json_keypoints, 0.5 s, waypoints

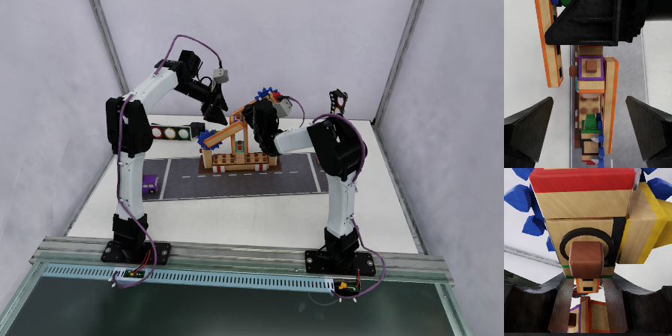R 461 -18 236, 99 11 -1, 4 -53 -85, 31. L 416 68 244, 9 -86 -51, -99 -10 0, 87. Camera -459 -83 819, 72 5 -69, 6 -100 -1
{"right": {"points": [341.8, -31.0, 237.7, 460.0, -4.5, 257.6, 462.3, -31.6, 214.3]}, "left": {"points": [405.1, 170.4, 305.1, 362.2, 62.2, 243.9, 469.1, 73.3, 243.7]}}

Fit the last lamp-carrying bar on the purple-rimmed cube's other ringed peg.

{"right": {"points": [332.9, -33.8, 242.0, 451.8, -15.7, 248.7, 452.7, -26.3, 231.8]}}
